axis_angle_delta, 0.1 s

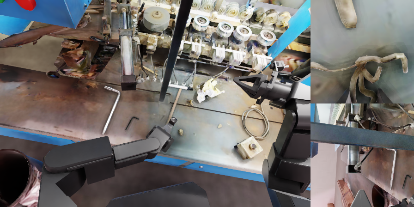R 474 -266 350, 65 70 -28, -4 -33 -94, 0. L 398 -37 14, 14 -14 -98, -74 -67 -1, 25. Camera 230 88 766, 42 -16 -89, -18 -98 9

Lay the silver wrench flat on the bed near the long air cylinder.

right position: 0.0 0.0 0.0; rotation: -0.39 -0.13 -0.91 0.1
left position: 0.0 -0.7 0.1; rotation: -0.09 -0.06 0.99 6.7; gripper: 2.3
